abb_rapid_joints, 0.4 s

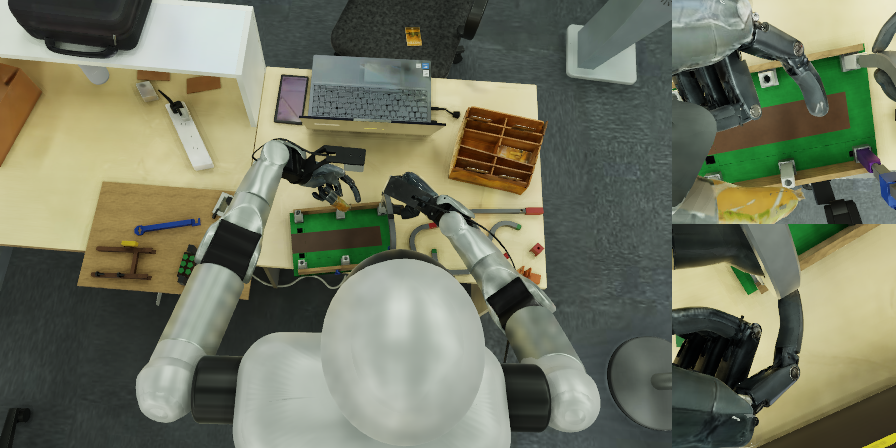R joints -47 -9 46 -49 6 9 -1, 470 -59 114, -8 79 -60, 99 13 3, 12, tips 29 114 123, 18 133 132, 2 107 74, -19 110 78, -39 109 74. L joints -69 -7 -23 -24 -5 -65 19, 419 25 197, -79 -48 -38, -57 35 74, 52, tips 55 -103 120, 62 -162 129, 28 -105 67, 7 -114 72, -12 -119 68. Camera -21 46 1323, 33 1 -94, 3 -100 0
T_ROB_R: MoveAbsJ [-47.0,-8.8,45.9,-49.1,5.5,8.7,-1.2], vmax, fine, tool0;
T_ROB_R: g_MoveTo 12.4;
T_ROB_R: Set_thumb [28.8,114.1,122.6];
T_ROB_R: Set_index [18.0,133.3,131.6];
T_ROB_R: Set_middle [2.0,107.2,74.1];
T_ROB_R: Set_ring [-19.5,110.1,77.6];
T_ROB_R: Set_little [-39.5,108.7,74.3];
T_ROB_L: MoveAbsJ [-68.8,-6.7,-22.8,-24.2,-5.3,-65.4,19.3], vmax, fine, tool0;
T_ROB_L: g_MoveTo 52.4;
T_ROB_L: Set_thumb [55.1,-102.7,119.9];
T_ROB_L: Set_index [62.3,-161.6,128.8];
T_ROB_L: Set_middle [28.3,-104.9,67.4];
T_ROB_L: Set_ring [7.2,-114.0,71.8];
T_ROB_L: Set_little [-12.5,-119.2,67.9];

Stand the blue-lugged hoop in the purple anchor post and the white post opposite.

T_ROB_R: MoveAbsJ [-47.1,-8.0,46.3,-46.4,6.2,7.7,-3.1], vmax, fine, tool0;
T_ROB_R: g_MoveTo 0.0;
T_ROB_R: Set_thumb [28.7,113.7,122.9];
T_ROB_R: Set_index [18.0,133.2,131.5];
T_ROB_L: g_MoveTo 57.8;
T_ROB_L: Set_thumb [55.2,-103.4,119.6];
T_ROB_L: Set_index [62.3,-161.4,128.8];
